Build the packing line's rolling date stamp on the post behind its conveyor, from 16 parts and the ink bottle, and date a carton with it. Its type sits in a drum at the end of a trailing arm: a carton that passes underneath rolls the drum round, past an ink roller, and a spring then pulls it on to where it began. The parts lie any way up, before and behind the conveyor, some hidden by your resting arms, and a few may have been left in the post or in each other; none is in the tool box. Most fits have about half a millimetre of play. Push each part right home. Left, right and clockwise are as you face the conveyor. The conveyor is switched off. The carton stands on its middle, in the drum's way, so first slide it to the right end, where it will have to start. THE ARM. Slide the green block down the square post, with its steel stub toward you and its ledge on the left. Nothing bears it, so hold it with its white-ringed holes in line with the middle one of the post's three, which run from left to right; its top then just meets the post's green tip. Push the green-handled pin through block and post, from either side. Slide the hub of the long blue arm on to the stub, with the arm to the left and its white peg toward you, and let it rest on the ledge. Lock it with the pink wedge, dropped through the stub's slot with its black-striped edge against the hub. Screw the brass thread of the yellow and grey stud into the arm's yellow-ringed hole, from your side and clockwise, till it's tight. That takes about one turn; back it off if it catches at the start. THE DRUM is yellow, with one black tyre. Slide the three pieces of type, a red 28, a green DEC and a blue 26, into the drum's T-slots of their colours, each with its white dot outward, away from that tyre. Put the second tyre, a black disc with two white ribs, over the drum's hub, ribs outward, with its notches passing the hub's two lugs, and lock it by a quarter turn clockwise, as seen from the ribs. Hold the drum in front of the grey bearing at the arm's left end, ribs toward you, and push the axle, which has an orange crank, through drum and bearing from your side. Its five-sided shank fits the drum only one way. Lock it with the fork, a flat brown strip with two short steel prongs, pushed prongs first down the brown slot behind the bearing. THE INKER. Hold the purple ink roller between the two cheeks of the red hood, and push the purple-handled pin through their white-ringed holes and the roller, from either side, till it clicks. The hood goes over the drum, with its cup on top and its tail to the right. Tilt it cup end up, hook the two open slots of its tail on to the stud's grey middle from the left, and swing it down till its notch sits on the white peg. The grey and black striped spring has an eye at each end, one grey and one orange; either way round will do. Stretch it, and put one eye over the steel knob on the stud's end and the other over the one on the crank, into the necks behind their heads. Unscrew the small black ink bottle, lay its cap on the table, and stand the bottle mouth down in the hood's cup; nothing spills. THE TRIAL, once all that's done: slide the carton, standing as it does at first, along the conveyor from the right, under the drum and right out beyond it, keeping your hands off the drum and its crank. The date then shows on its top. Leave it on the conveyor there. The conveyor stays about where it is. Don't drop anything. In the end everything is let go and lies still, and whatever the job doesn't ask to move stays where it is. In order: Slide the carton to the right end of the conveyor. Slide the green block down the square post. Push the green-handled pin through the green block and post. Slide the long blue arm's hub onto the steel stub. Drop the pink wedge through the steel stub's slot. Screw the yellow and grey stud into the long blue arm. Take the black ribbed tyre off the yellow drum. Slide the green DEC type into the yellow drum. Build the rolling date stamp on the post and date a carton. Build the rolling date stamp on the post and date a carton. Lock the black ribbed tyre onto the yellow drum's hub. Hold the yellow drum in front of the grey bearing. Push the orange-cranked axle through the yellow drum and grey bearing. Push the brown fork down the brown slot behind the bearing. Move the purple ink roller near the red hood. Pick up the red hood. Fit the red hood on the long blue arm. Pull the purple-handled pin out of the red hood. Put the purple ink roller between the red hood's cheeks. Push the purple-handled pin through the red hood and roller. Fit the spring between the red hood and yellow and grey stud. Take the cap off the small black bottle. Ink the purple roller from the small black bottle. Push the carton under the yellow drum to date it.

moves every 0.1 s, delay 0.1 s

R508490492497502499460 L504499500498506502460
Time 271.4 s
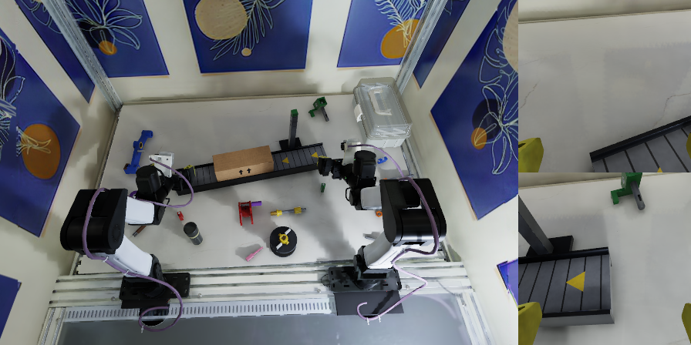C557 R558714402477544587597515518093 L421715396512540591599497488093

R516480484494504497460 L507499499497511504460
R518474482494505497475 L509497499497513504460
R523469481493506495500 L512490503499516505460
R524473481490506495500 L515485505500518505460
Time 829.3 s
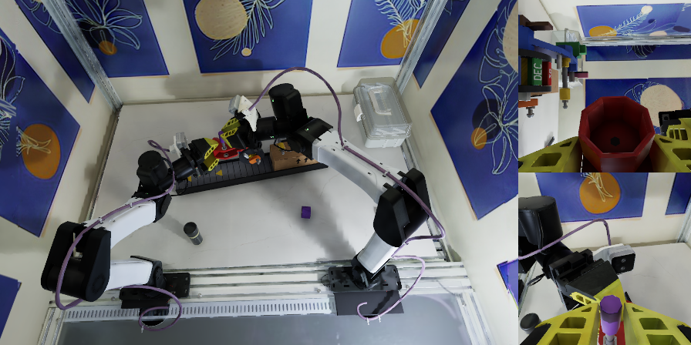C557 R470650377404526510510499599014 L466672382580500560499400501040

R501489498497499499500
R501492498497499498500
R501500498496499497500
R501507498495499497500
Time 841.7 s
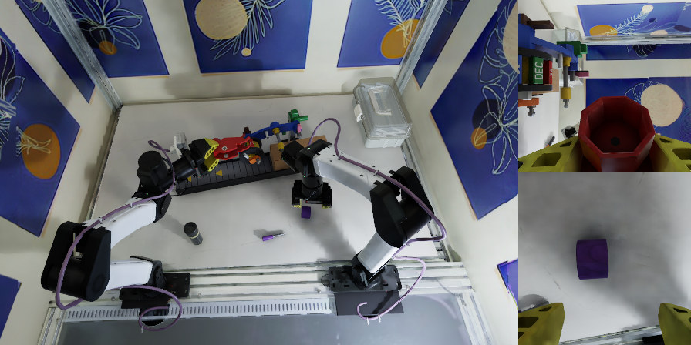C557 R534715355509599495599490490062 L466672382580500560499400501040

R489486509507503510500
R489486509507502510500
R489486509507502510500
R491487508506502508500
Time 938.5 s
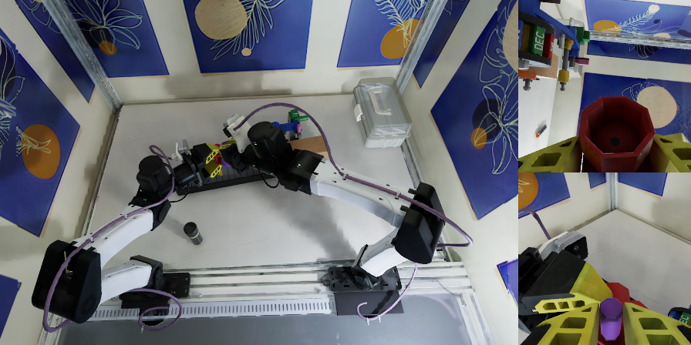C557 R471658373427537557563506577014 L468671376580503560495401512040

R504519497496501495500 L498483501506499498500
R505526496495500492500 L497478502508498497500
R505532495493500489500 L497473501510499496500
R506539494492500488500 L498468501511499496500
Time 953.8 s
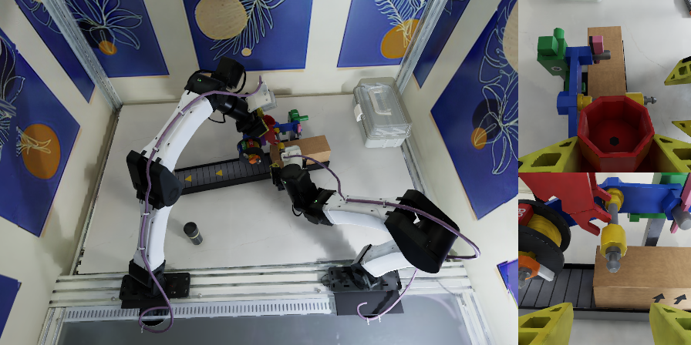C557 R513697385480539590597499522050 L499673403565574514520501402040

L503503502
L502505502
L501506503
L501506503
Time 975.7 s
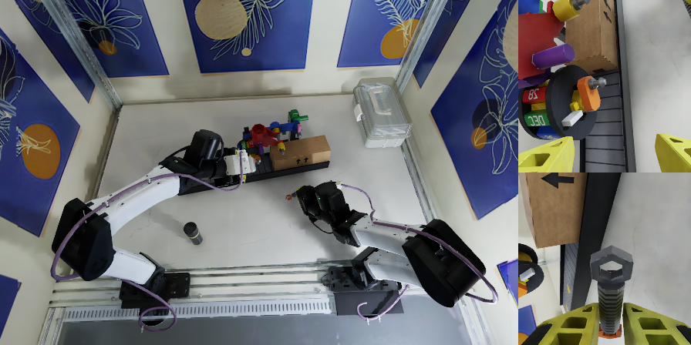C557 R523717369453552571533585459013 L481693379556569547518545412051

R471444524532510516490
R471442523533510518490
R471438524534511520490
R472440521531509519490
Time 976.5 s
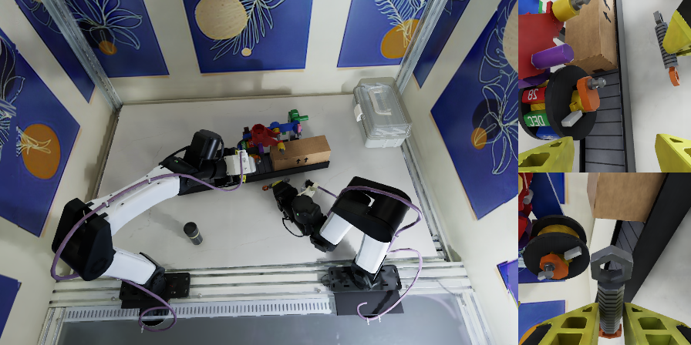C557 R505711374452522585522597487013 L481693379556569546518545412051

R491457524518506511490
R494460523515505510490
R497461522514505509490
R499461522512505509490
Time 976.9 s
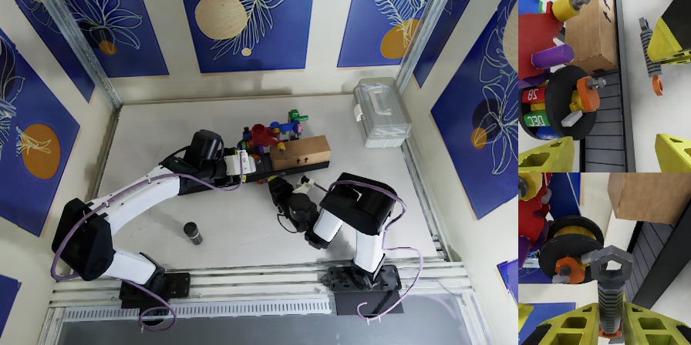C557 R502708378452515586519598493013 L481693379556569546518545412051

R500465522511505508490
R500468521511504507490
R499470520510503506490
R499471517510503506490
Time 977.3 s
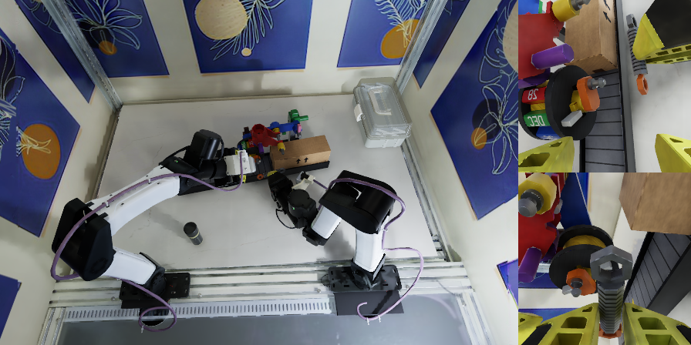C557 R502706381454512588517598495013 L481693379556569546518545412051

R499470514510502507490
R498471511509502506490
R499471511509502506490
R499470511510502506490
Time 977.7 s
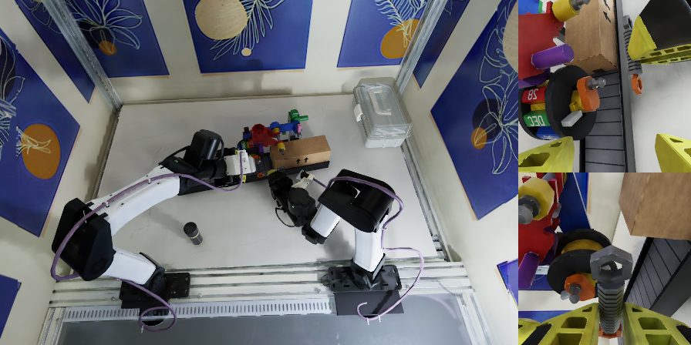C557 R502707382454512588516599495013 L481693379556569546518545412051

R499470511510502506490
R499472510509502506490
R499478506507501505490
R500486502505501504490
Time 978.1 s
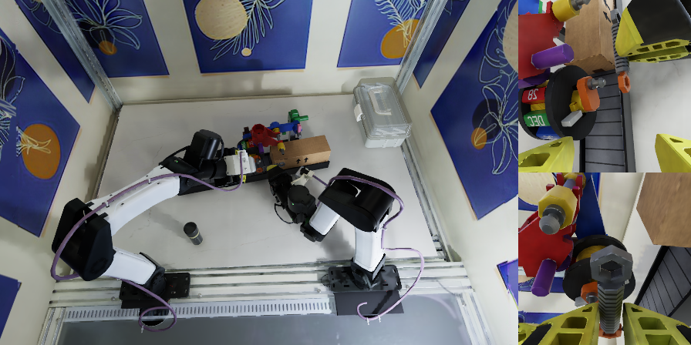C557 R501702385455506589514599500013 L481693379556569546518545412051

R501492501503500502490
R501496500
hold
hold
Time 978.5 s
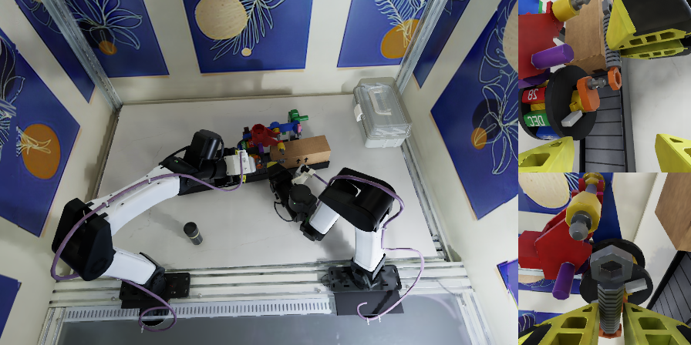C557 R501699385455501589511599504013 L481693379556569546518545412051

hold
R500502499
R500502500
R500502500
R500502499
R500502500
hold
hold
R500502500
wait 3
R500502502
R500502505500499499490
R499502507
R497502508
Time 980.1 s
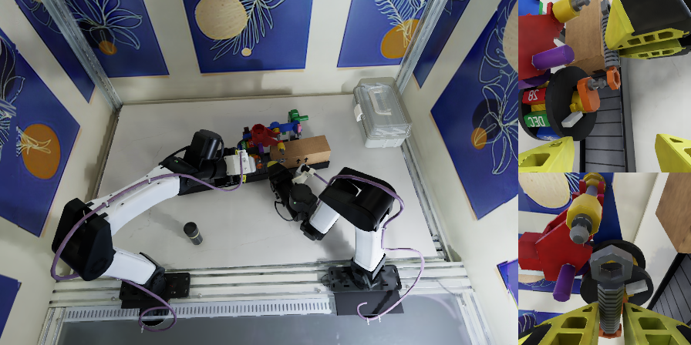C557 R502699386455501589511599504013 L481693379556569546518545412051

R495502506
R495504503
R497506502
R498506502
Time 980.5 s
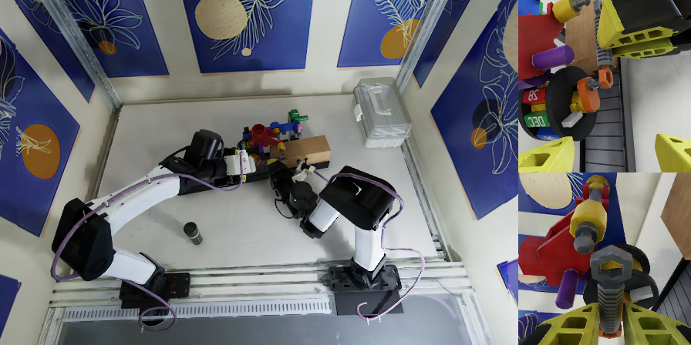C557 R501698387454500589510599505013 L481693379556568546518545412051

R498505502
R498505502
R498504501
R498503501
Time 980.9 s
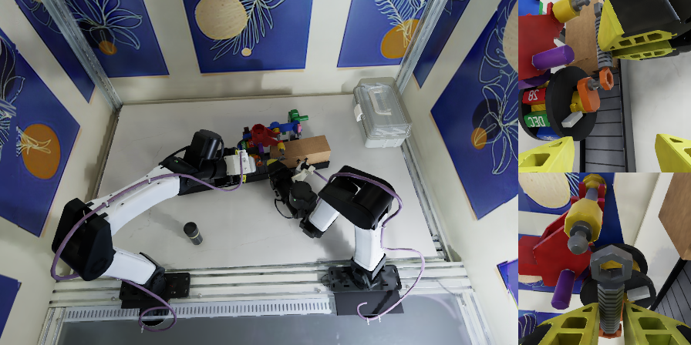C557 R501699388454501589511599504013 L481693379556568546518545412051

hold
hold
hold
hold
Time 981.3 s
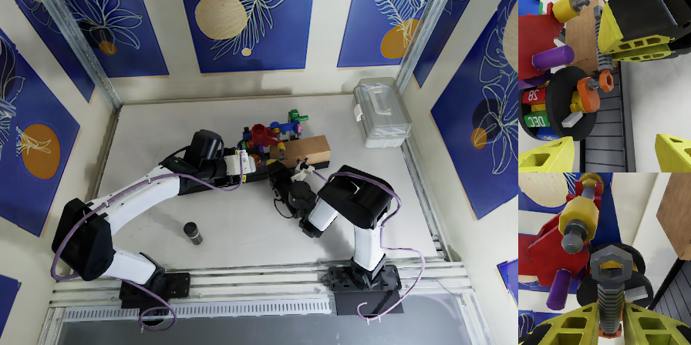C557 R501699388454502589511599504013 L481693379556568546518545412051

R500500500501500500490
hold
R499499501
R500497502
R499496504
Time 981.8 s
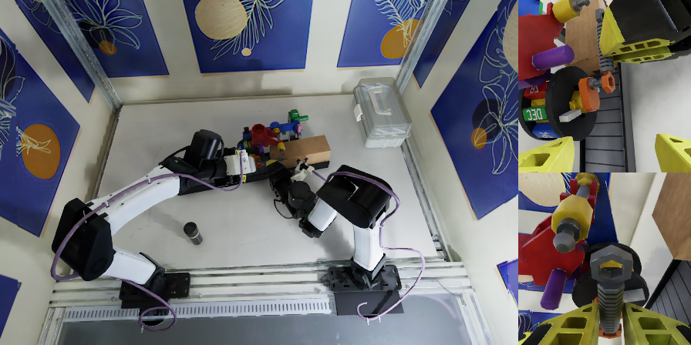C557 R501700388454502589512599504013 L481693379556568546518545412051

R499497506
R499497508
R499498509
R499499506
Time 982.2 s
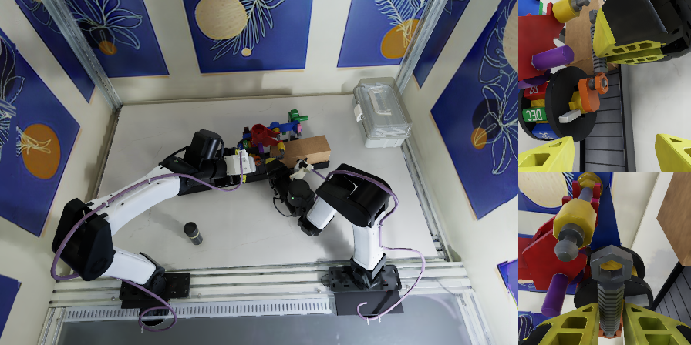C557 R500699390454501589512599505013 L481693379556568546518545412051

R499499503
hold
hold
hold
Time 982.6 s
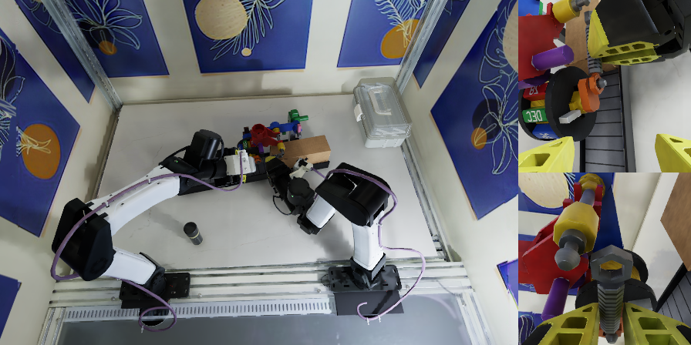C557 R500699391454501589511599505013 L481693379556568546518545412051

R504501501
R508502502500501501490
R507502500500505501490
R507502497501509501490
R507500495501512501490
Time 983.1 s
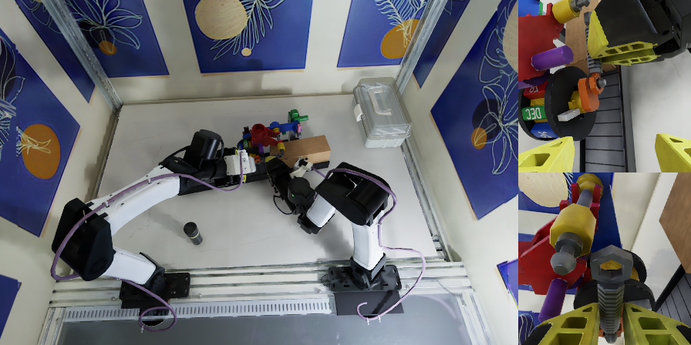C557 R500700391454501589512599505013 L481693379556568546518545412051

R509498496502515501490
R509495496503516501490
R509495496503517501490
R509494496504515498490
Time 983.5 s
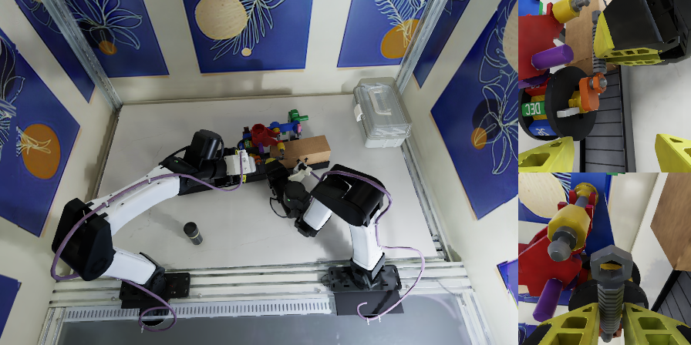C557 R501701390463501593513599504013 L481693379556568546518545412051

R509493497504512495490
R509492497504510493490
R508491497505509491490
R508490497505508490490
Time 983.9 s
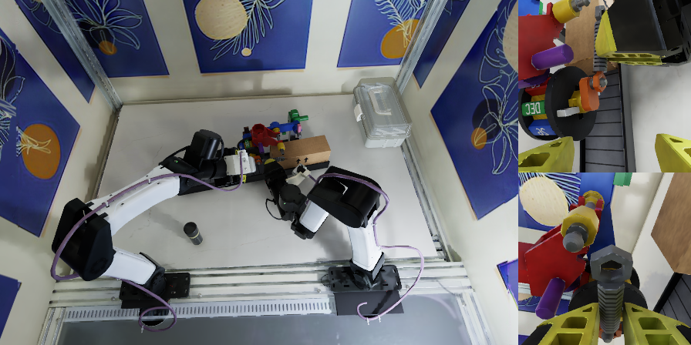C557 R501700389470500595520598506013 L481693379556568546518545412051

R508490497504508489490
R509490499503506490490
R509490500503505491490
R509490502501501494490
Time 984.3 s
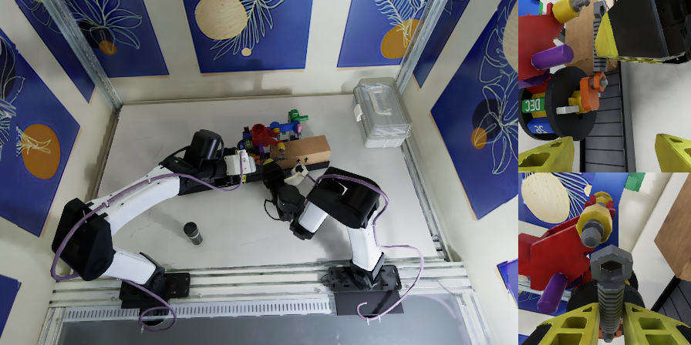C557 R501699389472500596530595509013 L481693379556568546518545412051

R507491502499497496490
R506492502499497498490
R507493501
R508494499
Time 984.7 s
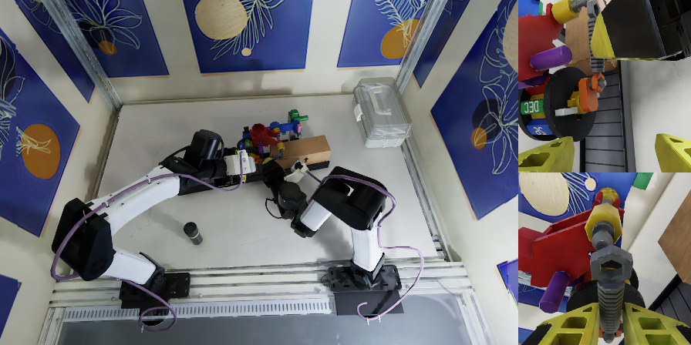C557 R501699390469502595534593510013 L481693379556568546518545412051

R509494499
R509494500
R508494500
R506494500
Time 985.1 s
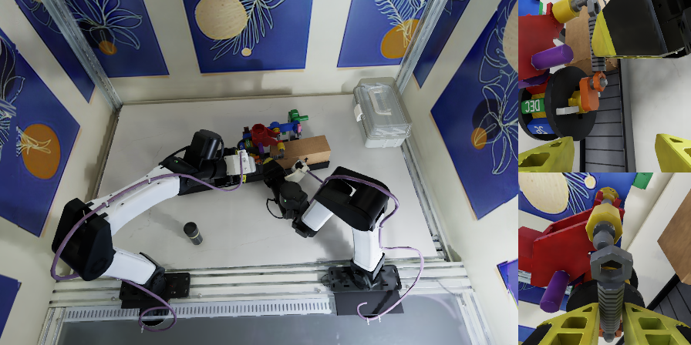C557 R501698389468502595535593510013 L481693379556568546518545412051

R505495500
R504497500
R502499500
R502499500
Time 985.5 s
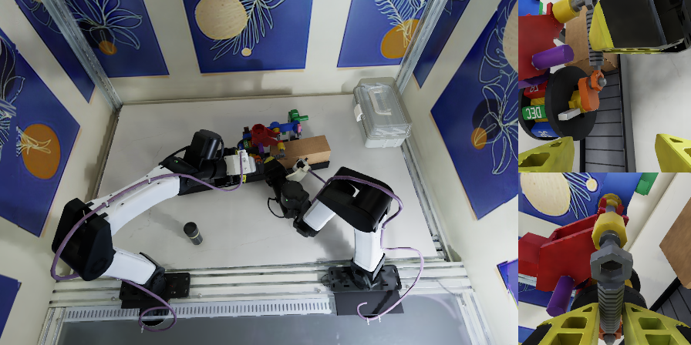C557 R502697390468502595534593510013 L481693379556568546518545412051

R502499500
R502499500
R502499500
R502499500
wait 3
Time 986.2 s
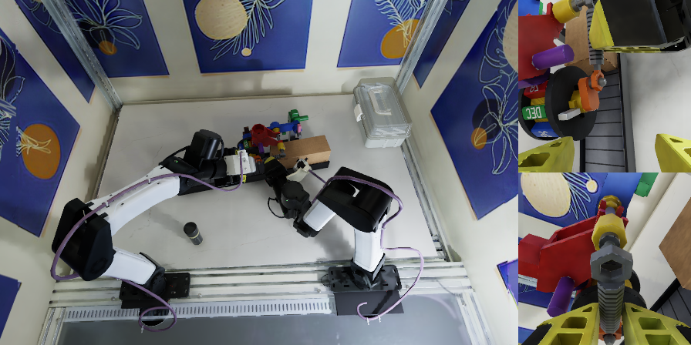C557 R502697390468501595534593510013 L481693379556568546518545412051

hold
R500499499
hold
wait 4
R499499501499498500490
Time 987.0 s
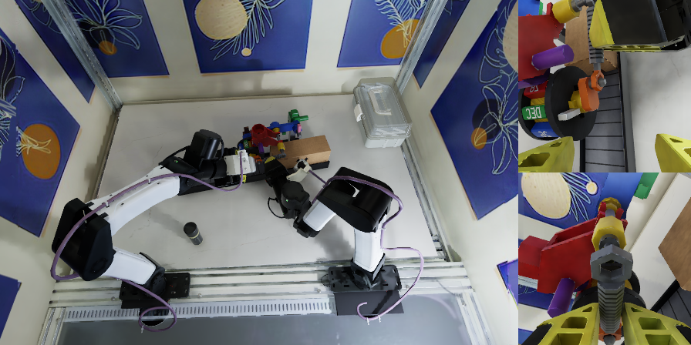C557 R503697389469501595534593510013 L481693379556568546518545412051

R499499502498496500490
R499499503497494499490
R498502504496491499490
R496504505495490499490
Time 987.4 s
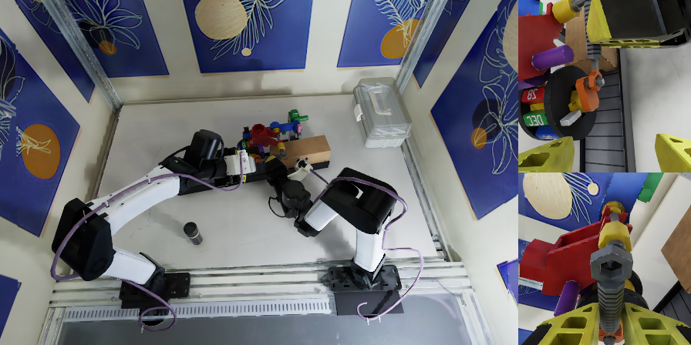C557 R503696389468502595534593510013 L481693379556568546518545412051

R495504505495489500490
R495504507495489500490
R495505508495488500490
R495505507496489500490
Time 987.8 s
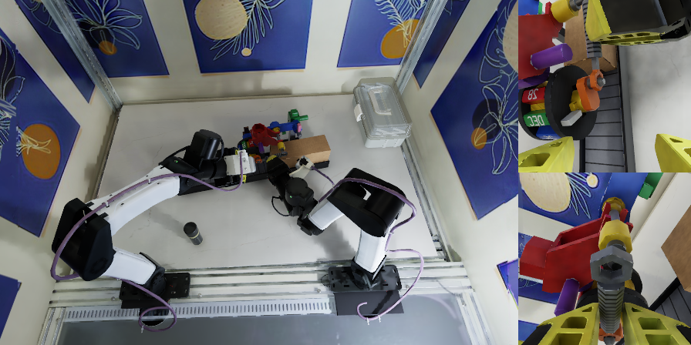C557 R503696390464504593535593510013 L481693379556568546518545412051

R494505505496491500490
R494505504496493500490
R495505504497494500490
R495505503497494500490
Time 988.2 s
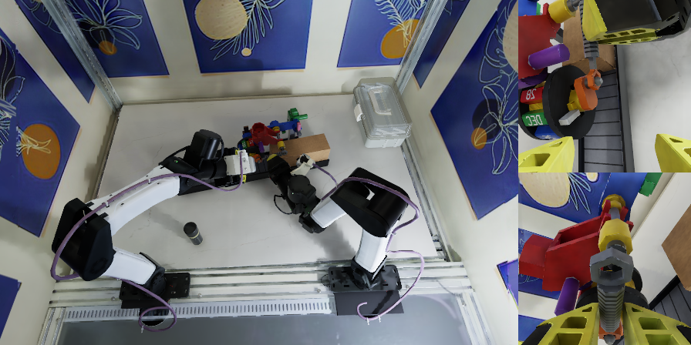C557 R503696390461505592534593510014 L481693379556568546518545412051

R495505503497494500490
R495505503497495500490
R495505503497495500490
R496505503498497500490
R497504502499500501490
R497504501500502501490
R498504500501504501490
R497504500501504501490
